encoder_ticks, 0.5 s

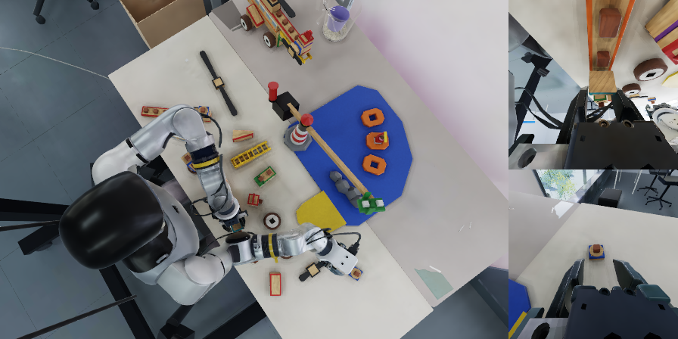R joints -36 -5 -41 14 11 32 -54, 306 -385 41, 21 -84 -51, -97 -24 -1, 42. L joints -102 17 -98 -19 92 -35 -3, 133 -106 58, -14 -50 -86, 95 -31 2, 31. Camera 177 -135 900, 11 15 -98, 78 -63 0
1636,1989,1583,2207,2176,2418,1437,42,887,2247,935,1829,3092,1645,2010,31

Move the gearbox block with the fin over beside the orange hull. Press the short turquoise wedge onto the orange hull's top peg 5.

1636,1989,1583,2207,2176,2418,1437,44,901,2255,927,1820,3112,1666,2002,0
